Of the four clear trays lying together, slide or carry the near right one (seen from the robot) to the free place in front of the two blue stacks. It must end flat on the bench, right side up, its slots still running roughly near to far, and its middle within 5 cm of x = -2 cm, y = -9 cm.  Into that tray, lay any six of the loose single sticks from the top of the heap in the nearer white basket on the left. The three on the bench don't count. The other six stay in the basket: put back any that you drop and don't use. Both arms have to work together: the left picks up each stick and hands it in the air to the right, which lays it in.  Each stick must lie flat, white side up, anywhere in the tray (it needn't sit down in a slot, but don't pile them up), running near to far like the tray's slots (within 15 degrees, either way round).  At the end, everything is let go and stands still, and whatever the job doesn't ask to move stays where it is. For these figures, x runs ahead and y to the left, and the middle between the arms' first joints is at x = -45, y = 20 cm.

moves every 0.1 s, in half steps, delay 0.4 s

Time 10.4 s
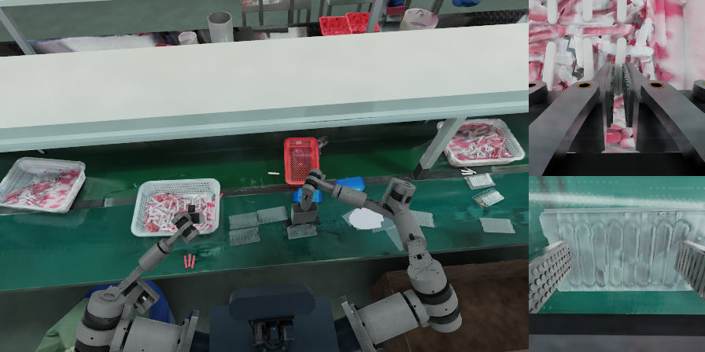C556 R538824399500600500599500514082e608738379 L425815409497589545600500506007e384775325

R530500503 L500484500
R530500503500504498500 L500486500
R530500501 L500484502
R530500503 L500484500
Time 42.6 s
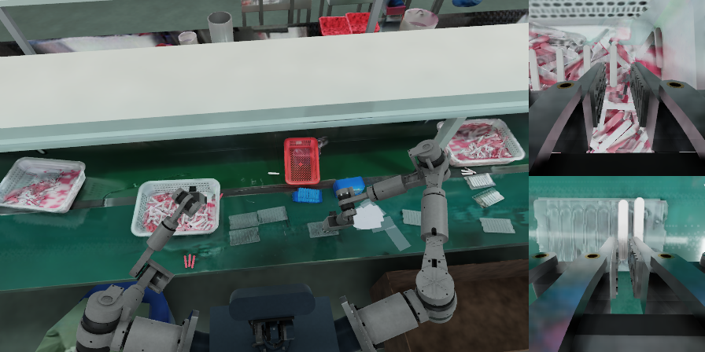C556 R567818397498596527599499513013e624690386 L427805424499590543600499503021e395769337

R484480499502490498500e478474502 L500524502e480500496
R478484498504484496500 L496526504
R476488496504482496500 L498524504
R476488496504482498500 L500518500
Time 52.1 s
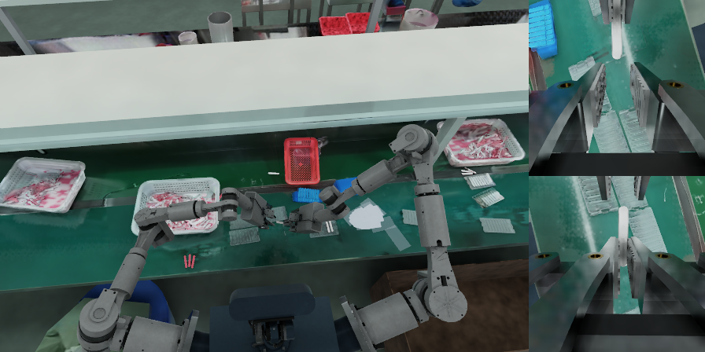C556 R520784388456585530517475595007e598655378 L506783390540590516482525405021e405732366

R530534525486540505500e524544522
R548552530479558506500e534564529
R567566536477570506500e542578530
R584576531476576504500e550586526
R598582525474580502500e554590521
R605582515476582500500e555588515
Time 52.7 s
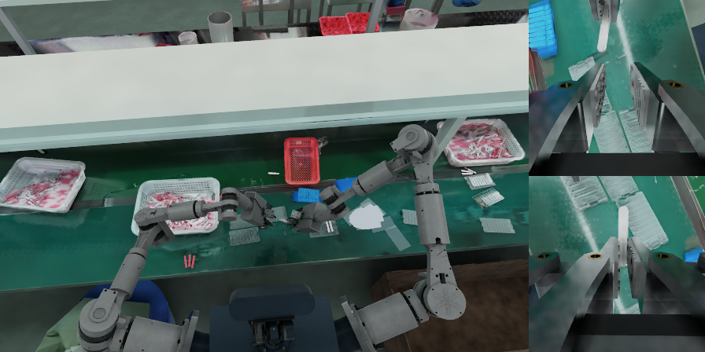C556 R525789392461586533538483591007e601661381 L506783390540590516482525405021e405732366

R606574507482574496500e549578508
R597566496484562497500e544568502
R577548491488548497500e536548499
R549528494494530497500e522530498
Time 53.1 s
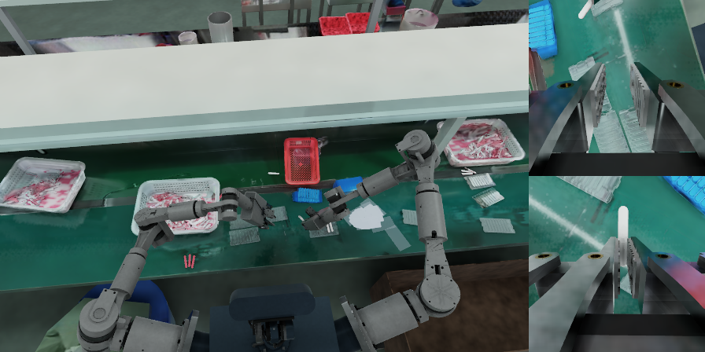C556 R547806399482592535587499549007e612679386 L506783390540590516482525405021e405732366

R516512495498510500500e508512499
R504504498
hold
hold
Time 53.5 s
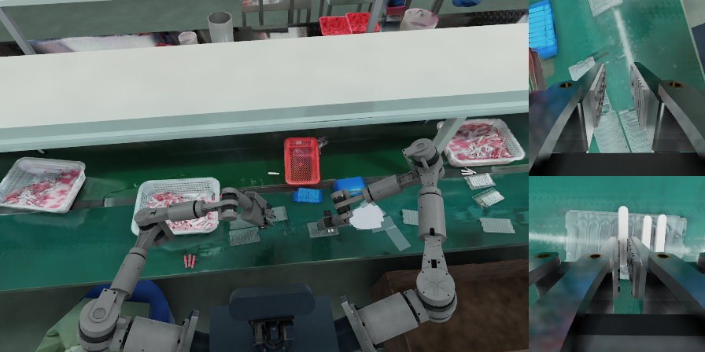C556 R563817398496595531599500514007e620690387 L506783390540590516482525405021e405732366

hold
L494500505500496500500e496506498
L477500516498482496500e487528489
L453498530495464492500e474554476
L424502544493448487500e465574463
L391506555491430485500e455590446
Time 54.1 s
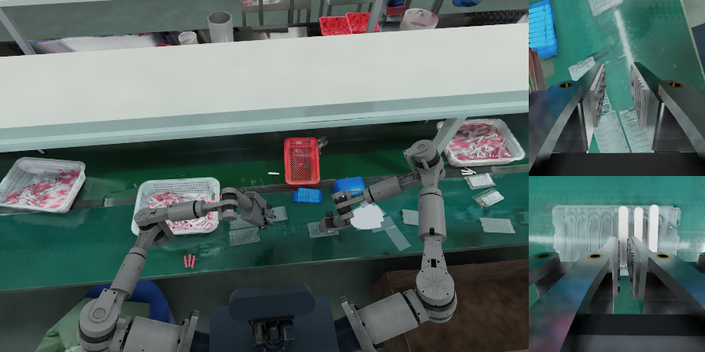C556 R564817398496595531599499513007e621691386 L506782390539590516483524405021e404734365

L356512558489416483500e452596434
L316524556488404481500e447598419
L288538540485400483500e450592409
L266546516485396487500e454584404
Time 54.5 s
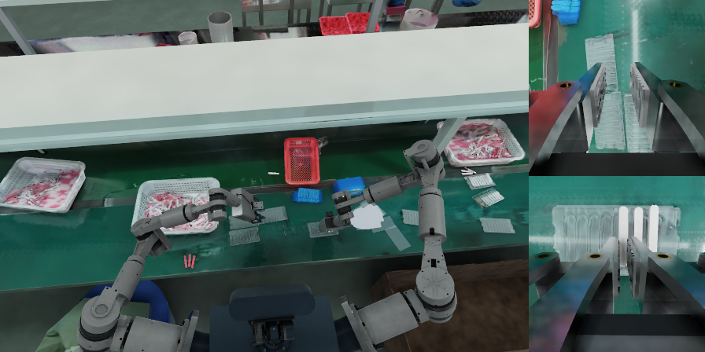C556 R564817398496595531599499513007e621691386 L493782399539588526516522404021e399744359

L268550488485400489500e460570406
L292548466487412491500e465556415
L339538460491432493500e474540431
L406522470494460497500e486522459
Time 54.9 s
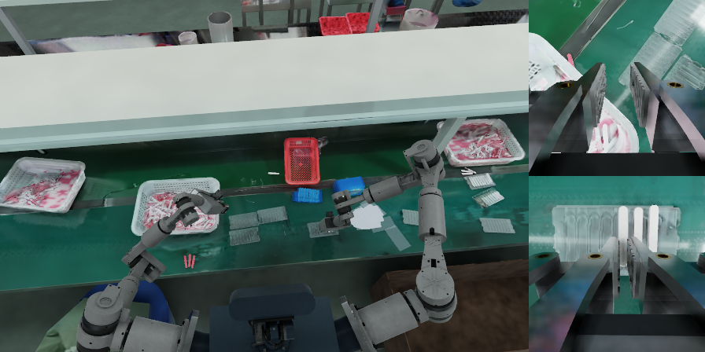C556 R564817398496595531599499513007e621691386 L451787410524587543579508439021e389763343

L465510485498486500500e493508483
L494502497
hold
hold
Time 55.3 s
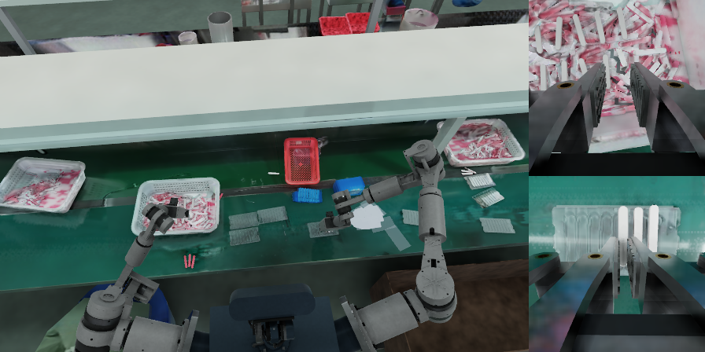C556 R564817398496595531599499513007e621691386 L409796404501591542600500496021e382773328

hold
R500502502 L502512502
R500504502500502500500 L502524504
R500504500 L500524502
L500524502
L502526504
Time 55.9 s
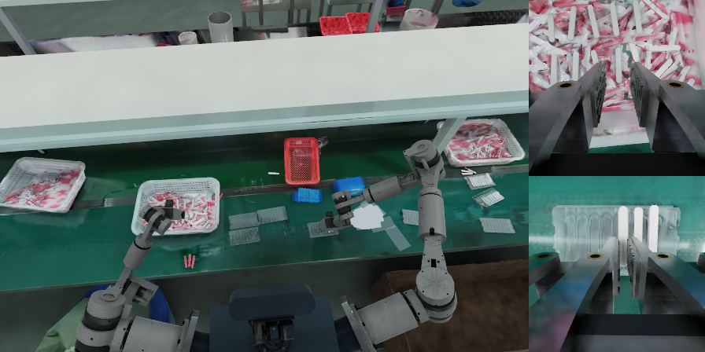C556 R564817398496595531599500513007e621691386 L409796404502590543600500497021e382774325

L500524502
R500500500500500500514 L500524502500498500500
R500500502500500500513 L502528502
R500500500500500500510e490492501 L502524502
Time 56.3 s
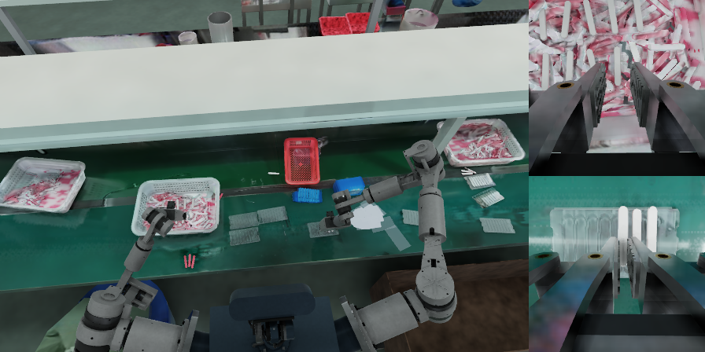C556 R564818398497595531599500512007e621691386 L409801405502590543600500497021e382776323

R496490500500498498509e488482501 L500522502
R494478499500494498508 L500526502
R490474499502494500507 L500526502
R484482497502490498500 L500524502
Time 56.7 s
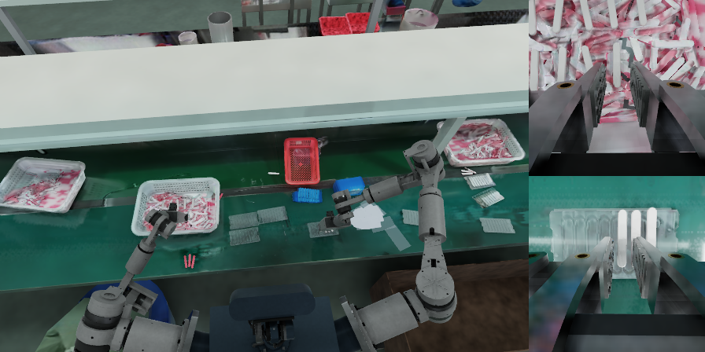C556 R564818398497595531599500512017e621691386 L410806406501590543600500497021e382777320

R478486496502484498500 L500526502
R478488496502482498500 L500524502
R478488496502484498500 L500518502
R476486496504484496500e470480501 L500512500
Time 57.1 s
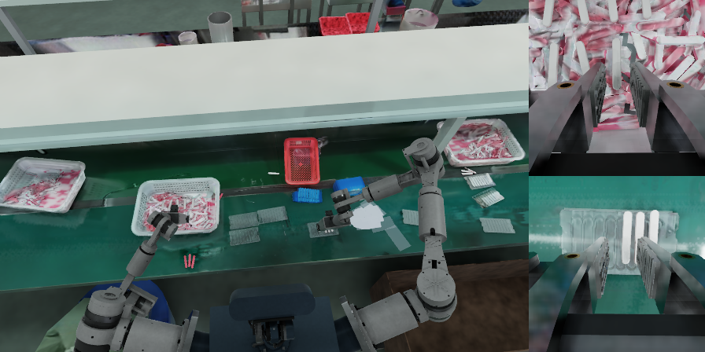C556 R562814398497595531599498516025e619688387 L410811407501590543600500498021e382778318

R476486494504482496500e468478501 L500506498498500500495
R476488494504482498500 L500502498498500500495
R476488496504482498500 L500502500500500500495
R476488496502482498500 L500502498500500500493
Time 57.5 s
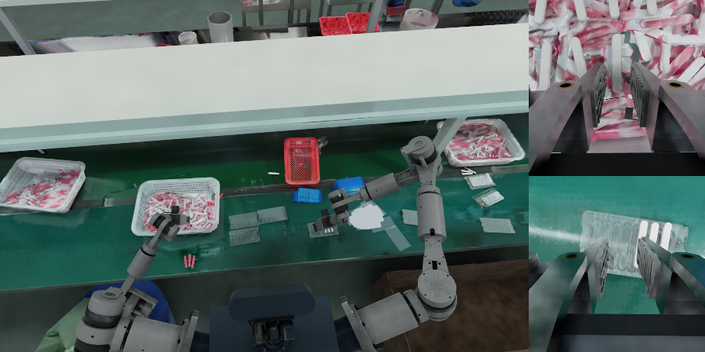C556 R557811397494594533596495529025e615685387 L410814408501589545600500498021e382779316

R476486496502484498500 L500502498500500500494
R478486494504484498500 L500502498500498500495
R478488494504482498500 L500502498500500500495
R478488494504482498500e474476498 L502502498498500500495
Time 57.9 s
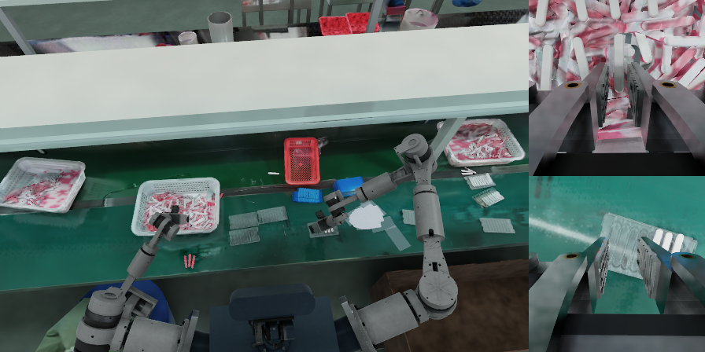C556 R553809396492593535591493540025e611683387 L409814408501590544600500498015e382779316

R478486496504484498500e472474496 L500490498498500500495
R476486496504484498500 L500478498500500500495
R476486496504482498500 L500474498500500500495
R476488494504482498500 L502474502500500500507
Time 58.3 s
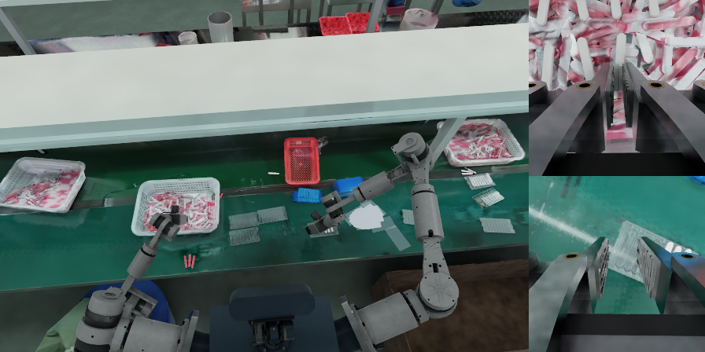C556 R548806395488593536584491553025e607680387 L409815408501590544600500498007e382779316

R474486496504482500500 L506474501500506500500
R476486496504482500500 L508476495500514500500
R480488496504484500500e480476494 L506478495502514500500
R478486494504482500500e479472492 L506478497502514500500
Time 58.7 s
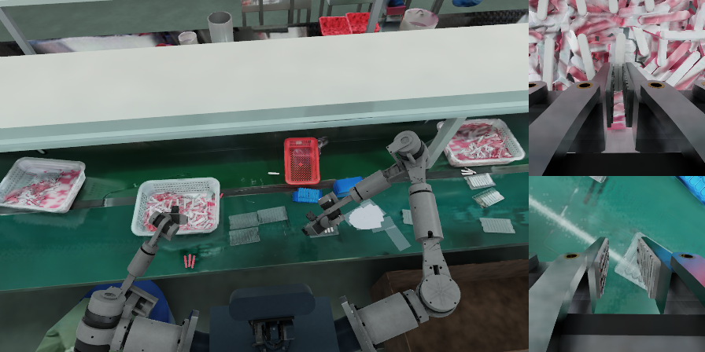C556 R542803394484592537577488563025e603676386 L410812406501591542600500498007e382778318

R478484496504480498500 L508478495500516500500
R480486496504482498500 L506480495500514500500
R478484496506480501500 L506478495500514500500
R478484494506478501500 L508476495500516500500
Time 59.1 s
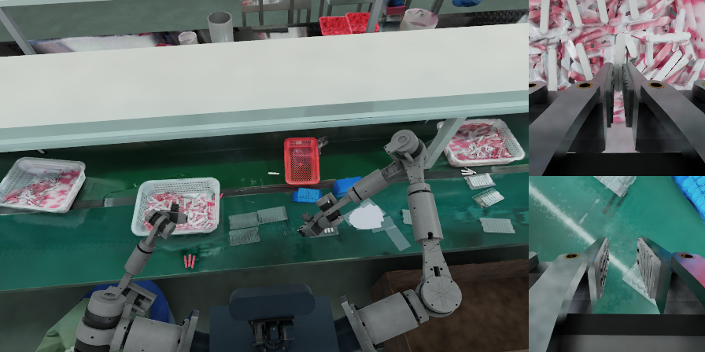C556 R537800393479590537567486573025e601673385 L412807405505590542599500487007e380777320

R482486496504482500500 L506478497500514498500
R482484496504482500500 L506478497500512498500
R480482496506478501500e491472489 L506478495502514500500
R480482496506478503500e491470489 L508478495502514500500
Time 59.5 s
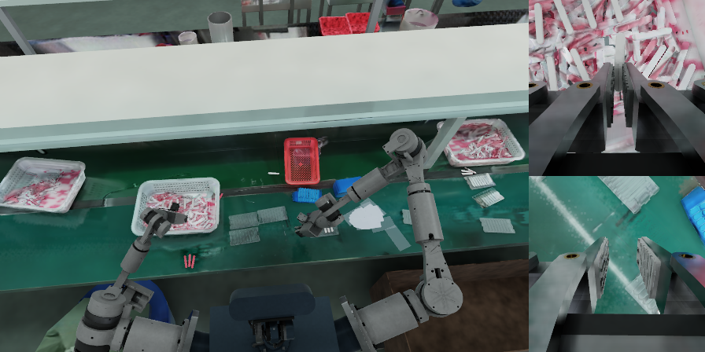C556 R533797392474589537557483581025e599670384 L413803404509591541597500477007e378775322

R482482498506478503500 L506478495500514500500
R480482496504476500500 L508476495500516500500
R482484496504480500500 L506478495500514500500
R484482499506482503500 L512480497500516500500
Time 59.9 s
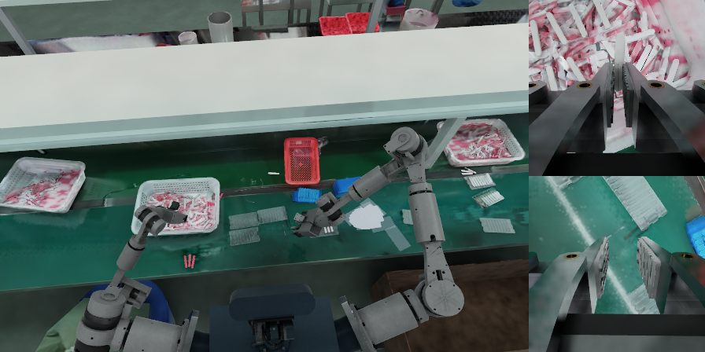C556 R529794391468588536544480588025e598665383 L415798403514590540594500467007e376773324

R480482496506478503500 L516478499500518500500
R482482496504478502500 L516480499502518500500
R492490499502488500500 L508490501502510500500
R500496504
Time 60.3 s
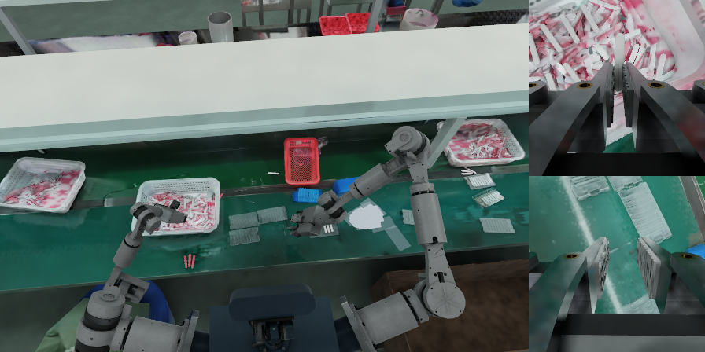C556 R524790389460586532526477594025e598661381 L418793401520590538589499455007e375771327

hold
hold
hold
L518496504500506500500e505496508
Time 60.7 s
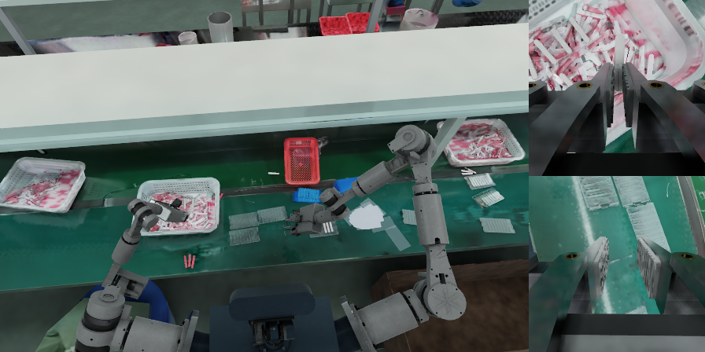C556 R521787389456585530517475595025e599658380 L419791401522590537585500448007e374769329

L565492512504520500500e518488528
L623484517508540501500e532476549
L670478511510558503500e546462568
L699474501514568505500e557448579
L710478484513572507500e567436584
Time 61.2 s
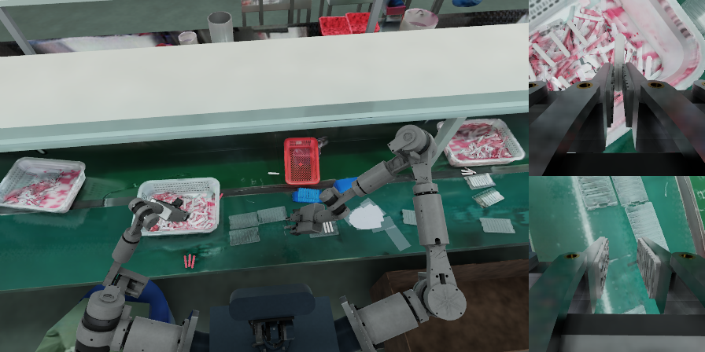C556 R521787389456585530517475595025e599658380 L423790402524590536583501445007e375768332

L706484468513572509500e575426583
L684490458515570511500e576420575
L656500455515564513500e575416565
L624506461515552515500e570420552
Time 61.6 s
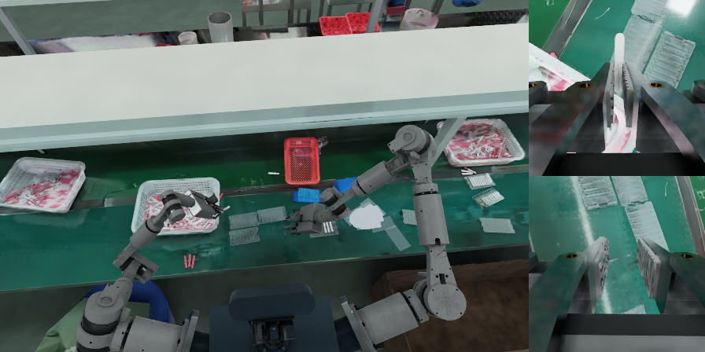C556 R521787389456585530517475595025e599658380 L466786402538588528544509411007e387757347

L589510468513540513500e559430539
L560508481509530511500e542446526
L533504491505516506500e529466515
L512502497e510488505
